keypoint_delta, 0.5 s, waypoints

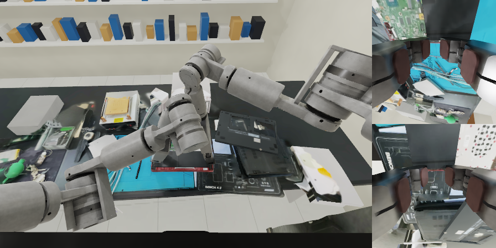R 117 724 406, 24 97 -1, 4 0 100, 43. L -144 718 422, -29 93 24, -11 22 -97, 29. Base. Camera 786, 0 77 64, 100 0 0

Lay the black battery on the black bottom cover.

R497470499496500498496500506 L493470499505500506503500498 B500500500
